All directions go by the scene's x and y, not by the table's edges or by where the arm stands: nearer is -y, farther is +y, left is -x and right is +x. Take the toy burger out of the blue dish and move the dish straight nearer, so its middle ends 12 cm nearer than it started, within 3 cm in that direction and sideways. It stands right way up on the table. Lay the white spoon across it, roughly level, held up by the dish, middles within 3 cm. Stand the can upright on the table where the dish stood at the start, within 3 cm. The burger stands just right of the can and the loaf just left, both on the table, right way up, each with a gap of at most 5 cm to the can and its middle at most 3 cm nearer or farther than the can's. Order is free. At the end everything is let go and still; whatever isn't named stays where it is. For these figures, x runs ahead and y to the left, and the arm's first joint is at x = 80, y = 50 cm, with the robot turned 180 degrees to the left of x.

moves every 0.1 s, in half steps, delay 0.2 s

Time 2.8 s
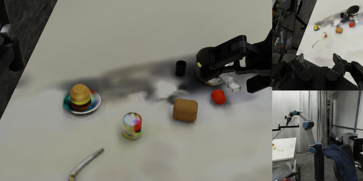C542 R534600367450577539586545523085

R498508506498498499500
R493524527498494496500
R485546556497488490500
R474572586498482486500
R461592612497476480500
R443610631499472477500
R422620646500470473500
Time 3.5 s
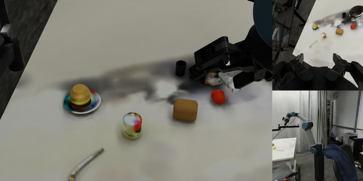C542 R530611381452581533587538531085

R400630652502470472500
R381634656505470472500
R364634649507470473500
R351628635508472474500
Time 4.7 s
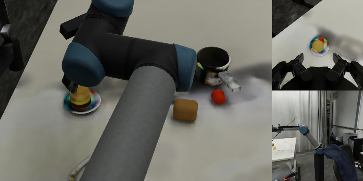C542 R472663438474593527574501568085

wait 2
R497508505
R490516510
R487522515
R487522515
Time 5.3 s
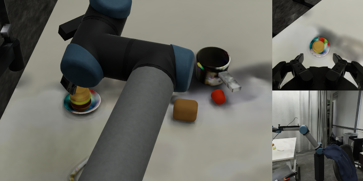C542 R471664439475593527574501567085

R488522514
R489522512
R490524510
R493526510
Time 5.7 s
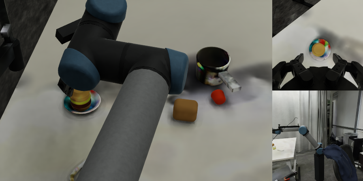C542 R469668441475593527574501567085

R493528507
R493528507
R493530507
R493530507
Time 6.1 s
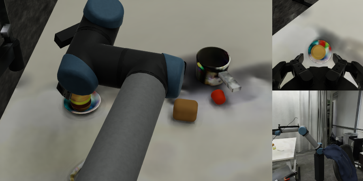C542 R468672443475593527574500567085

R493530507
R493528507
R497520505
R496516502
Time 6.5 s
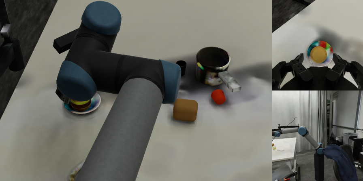C542 R467677444475593527574500567085

R496516502
R496516502500500500460
R499512502500500500460
R500506500500500500460
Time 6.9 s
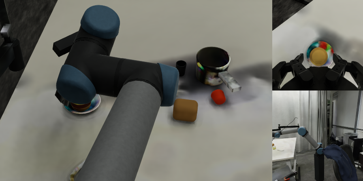C542 R466679445475593527574500567083

R500504500500500500460
R498504499500500500460
R498504499500500500460
R498504499500500500460
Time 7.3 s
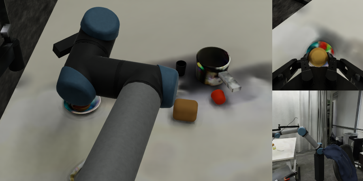C542 R466680445475593528574500567047

R498504499499500502460
R500494497
R500484497
R502476494
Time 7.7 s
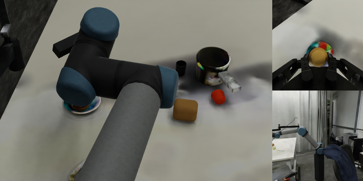C542 R466680445474593528574500567047

R505470493
R508470486
R510470482
R508476486
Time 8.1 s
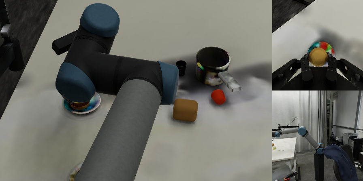C542 R466677444474593527574501568047

R506484495
R504490498
R504490498
R503490500
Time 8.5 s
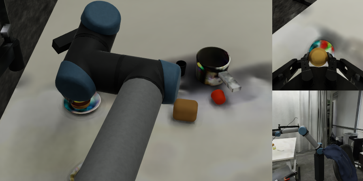C542 R466675442474593527574501568047

R503490500
R503492500
R503494500
hold
hold
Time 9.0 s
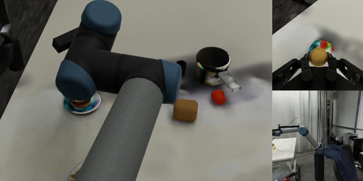C542 R467674442474593527574501567047

hold
R504498491501504498490
R508498479501508498490
R512500469500510500490
R512502469500510500490
R513502470498510499490
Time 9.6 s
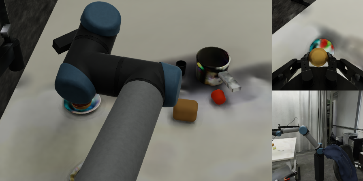C542 R468674439476593529576500565047

R512502469498512499490
R513502470500512500490
R512504469500512500490
R513502470500510500490
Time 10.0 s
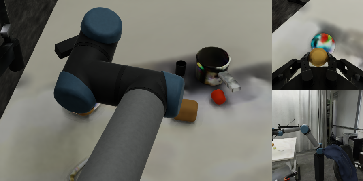C542 R470673434478593530581500559047

R513504468498510499490
R512510472500508500490
R511518474
R507526483
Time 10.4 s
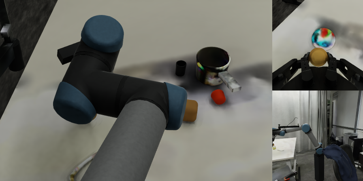C542 R472674428480593532584500554047

R504532491
R501530498
R501526498
R501522498
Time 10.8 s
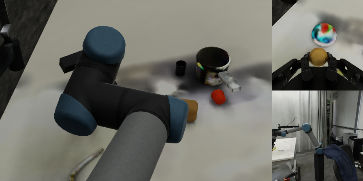C542 R473677426480592532584500554047

R501520498
R500516500
R500514500
R500514500497500500529
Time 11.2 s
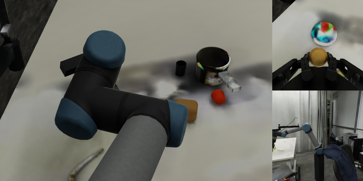C542 R473679426480592532584500554047

R500512500497500500529
R500510500498500499529
R500504500500500500521
R501492498500500500510
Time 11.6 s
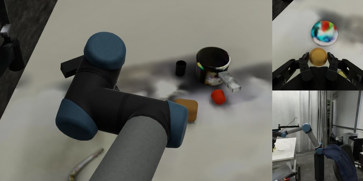C542 R473680426480593532584500554070

R501482496
R502472494
R505468493
R505464493
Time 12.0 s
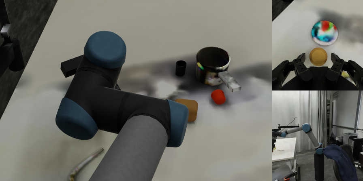C542 R473679426479593531584501554075

R506462495
R505460496
R506460495
R505460493
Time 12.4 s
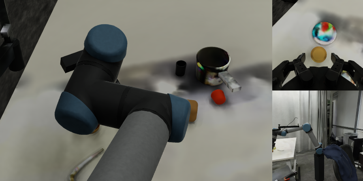C542 R474673425479593531584501554075

R505460493
R503460495
R505460496
R504470498
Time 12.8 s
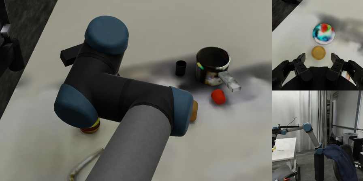C542 R475669424480593531584501554075

R503480500
R501488498
R501488498
R500492500
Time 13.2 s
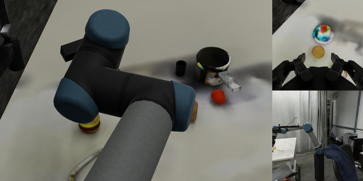C542 R475666423480593531584501554075

hold
hold
hold
hold
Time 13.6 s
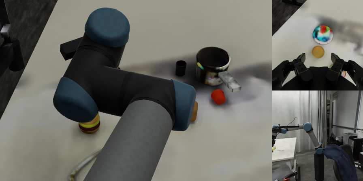C542 R475665423480593532584500554075

R503500510
R515502535498506499500
R531508568496512499500
R543518596494518498500
R545528610494520498500
R544536609495522497500
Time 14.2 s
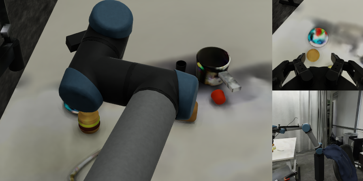C542 R481666436483593532588500547075

R539540598494520498500
R530540575494516498500
R517532549496510499500
R505522521
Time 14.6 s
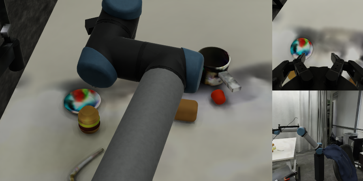C542 R488670451487594531593500537075

R498514506
R497512500
R497512500
R497510500
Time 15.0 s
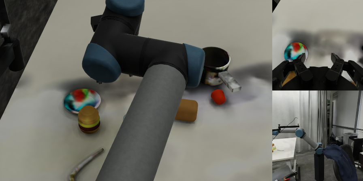C542 R488672454488594531594500535075

R500506500
R500504500
hold
hold
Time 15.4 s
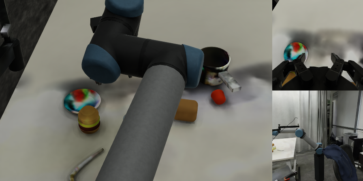C542 R488672454488595530594500535075

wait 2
R498512499494500498460
R494522498491500496460
R492530497486500495460
R490528498487500494460
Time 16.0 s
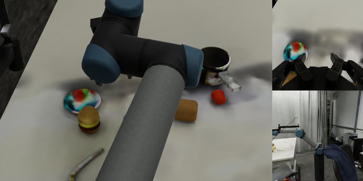C542 R488675454489596527594500535059

R490526498489500495460
R485524497491500496468
R486524495496500499482
R483522496
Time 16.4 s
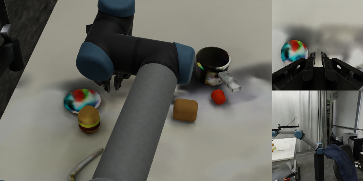C542 R486680453492598520594500535004

R483516496
R481504496
R477496494
R472492490
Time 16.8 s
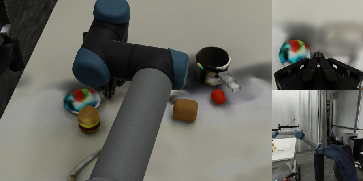C542 R483685452492598519594501535001

R468488490
R466488489499500502499
R468488490
R468488490499500504499
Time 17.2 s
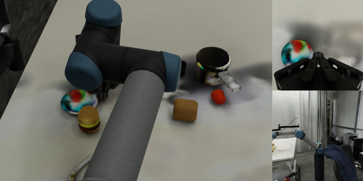C542 R478685451492598519594501535001

R468486490
R466488489501500506499
R466488489
R465488490499500504499
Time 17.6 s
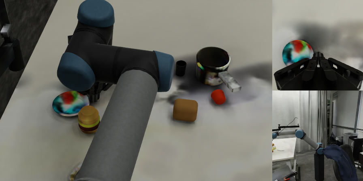C542 R472685449490598518594504535001

R465488490499500504499
R466488489
R466488489501500506499
R466488489
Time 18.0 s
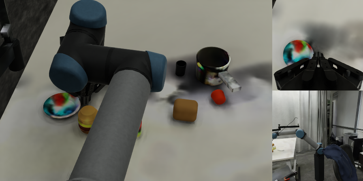C542 R467685447487598516594506535001

R465488490499500504499
R466488489499500504499
R465488490
R468488490501500506499
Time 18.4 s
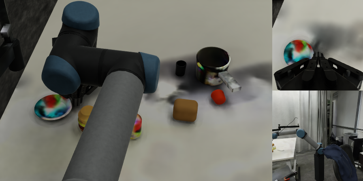C542 R462685446485598516593509534001

R467488491
R468488490499500504499
R476488493
R479488492500500503499
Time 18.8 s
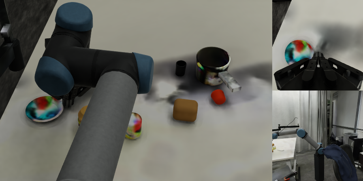C542 R457685444483597515593511534001

R477488494502500504499
R476488493
R492484497
R509478501
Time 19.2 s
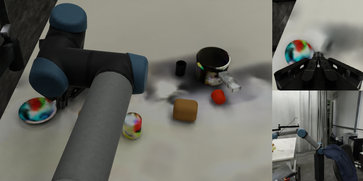C542 R453685443481597515593513534001

R517474504
R518474505
R515476506500500500540
R517476507500500500540
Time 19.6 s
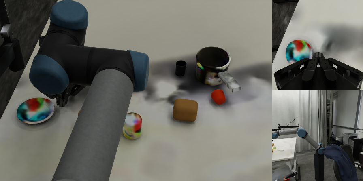C542 R455682443481597515593513534001

R517476507500500500540
R518476505502500501540
R512484504502500501540
R509492501500500500540
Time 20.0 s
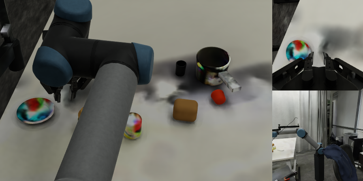C542 R457678444481597515593513535043

R504494501500500500536
R504494501500500500525
R502496501502500501513
R503496500
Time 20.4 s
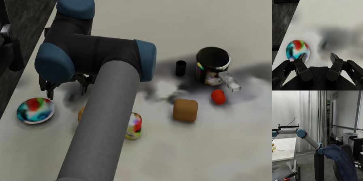C542 R458678444481597514593513535083

R502496501
R503494500
R500494500
hold
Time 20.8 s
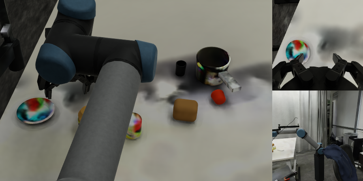C542 R458677444480597515593514535085

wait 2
R544492499504510498500
R658480494510532492500
R791462472519560487500
R729470473515548489500
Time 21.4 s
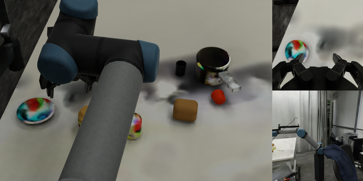C542 R467676444483597518595512529085

R749464445518554488500
R744464427518554488500
R709470432516546491500
R618482453509526494500
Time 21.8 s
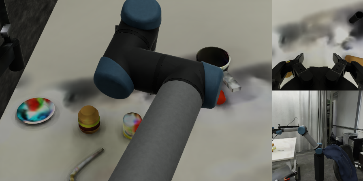C542 R517670435500594533600502493085

R540496482502510497500
R532496486502508497500
hold
hold
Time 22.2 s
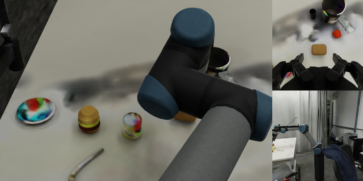C542 R532667430507593537598500482085

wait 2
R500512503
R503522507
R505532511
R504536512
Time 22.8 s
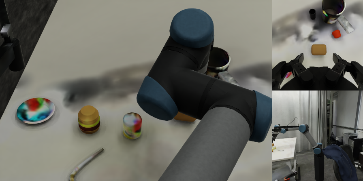C542 R532668430507592537598500482085

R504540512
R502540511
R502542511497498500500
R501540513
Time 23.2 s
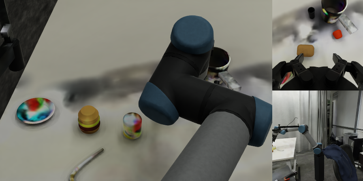C542 R533673432507592538598500482085

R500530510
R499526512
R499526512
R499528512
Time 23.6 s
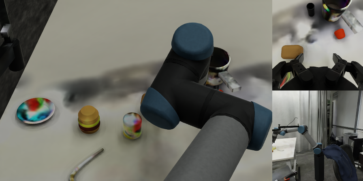C542 R533677433507593537598500482085

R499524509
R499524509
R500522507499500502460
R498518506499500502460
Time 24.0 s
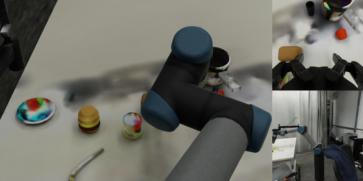C542 R534680435507593537598500482085

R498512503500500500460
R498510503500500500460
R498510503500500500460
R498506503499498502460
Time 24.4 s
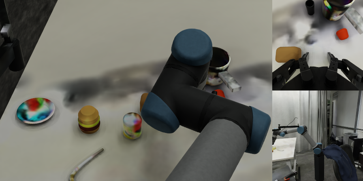C542 R534682435507593537598500482041

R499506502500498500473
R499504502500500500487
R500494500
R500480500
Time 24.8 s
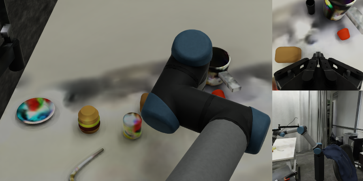C542 R533683435506593537598500483001

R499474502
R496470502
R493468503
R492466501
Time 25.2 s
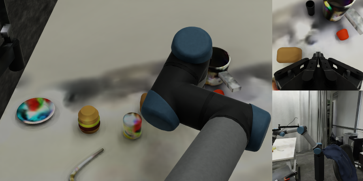C542 R533680435506593537598500482001

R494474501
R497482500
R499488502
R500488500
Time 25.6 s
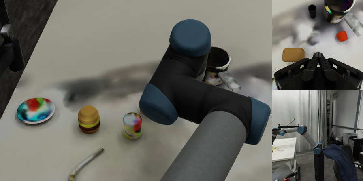C542 R532677436506593536598500482001

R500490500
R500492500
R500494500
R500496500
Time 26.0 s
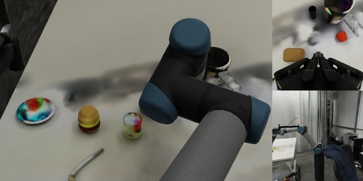C542 R532676436506593537598500482001

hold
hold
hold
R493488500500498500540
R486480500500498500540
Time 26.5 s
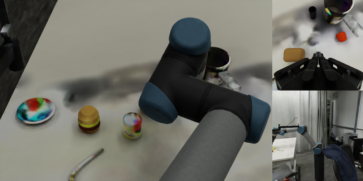C542 R532676436507593537598500482001

R481474499500498500540
R478476499500500500540
R476480500500498500540
R473484500500498500540
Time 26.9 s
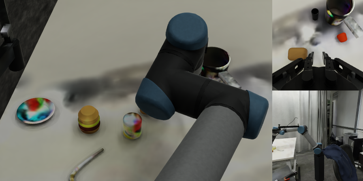C542 R529672436506593537599500483038

R471490499500498500536
R470494498500500500525
R478500499500500500513
R481502499
